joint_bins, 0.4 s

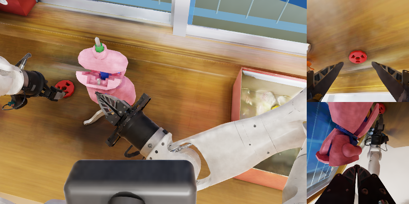R joints -8 -56 -38 -127 -150 5 64, 335 109 282, 63 76 17, -61 62 -50, 0. L joints -29 -51 86 -84 67 0 18, 499 319 58, 43 -26 -87, 52 85 0, 82. Camera 0 -25 854, 49 2 -87, 2 -100 -1

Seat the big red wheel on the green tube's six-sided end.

122 123 127 132 123 125 135 0 128 128 128 128 128 128 128 254
